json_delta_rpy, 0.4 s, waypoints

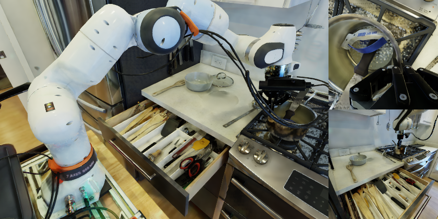R 732 -298 137, 9 -14 -99, -44 89 -17, 5. Camera -50 -505 637, 52 62 -59, 75 -66 -2

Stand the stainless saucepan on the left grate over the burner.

{"arm": {"position": {"x": 4.9, "y": -4.6, "z": -2.6}, "rotation": {"roll": -1.3, "pitch": 0.5, "yaw": -1.3}, "grip": 0.00}}
